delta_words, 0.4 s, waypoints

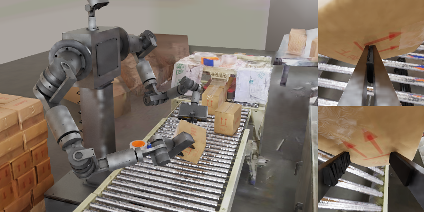R 138 790 1520, 50 53 69, 77 -64 -8, 62. L 173 788 1743, -19 59 -78, -97 -1 23, 0. Camera 925, 0 34 94, 100 0 0

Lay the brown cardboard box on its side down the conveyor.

R right 4 down 3 near 22 tipnear 1 tipright 4 open 1 L down 2 near 26 tipnear 2 tipright 2
